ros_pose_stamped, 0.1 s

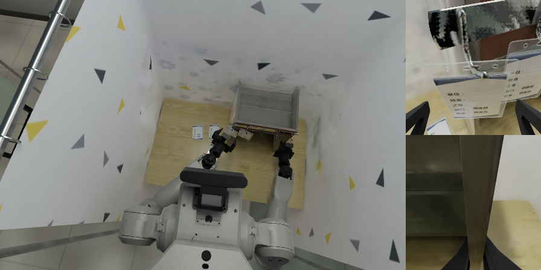R 514 -424 186, 94 -6 -34, -6 -100 0, 12. L 490 -88 308, 84 -46 -29, -49 -87 -4, 88. Camera 50 27 1564, 32 2 -95, 10 -99 1
right_pose: {position: {x: 0.5136, y: -0.4237, z: 0.1865}, orientation: {x: 0.818, y: -0.024, z: 0.575, w: 0.017}}
right_gripper: {position: 0.0120}
left_pose: {position: {x: 0.4897, y: -0.0881, z: 0.3077}, orientation: {x: 0.774, y: -0.213, z: 0.580, w: 0.137}}
left_gripper: {position: 0.0880}

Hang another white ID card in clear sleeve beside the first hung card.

right_gripper: {position: 0.0000}
left_pose: {position: {x: 0.4877, y: -0.0882, z: 0.3157}, orientation: {x: 0.769, y: -0.211, z: 0.587, w: 0.140}}
left_gripper: {position: 0.0900}
